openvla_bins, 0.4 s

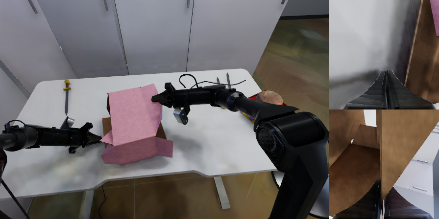R -34 -36 627, -94 4 34, -31 -54 -78, 3. L -265 117 671, 60 18 78, 61 -73 -30, 0. Camera 607, 0 -65 -76

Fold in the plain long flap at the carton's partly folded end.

128 128 128 128 128 128 0 146 120 127 128 128 128 0
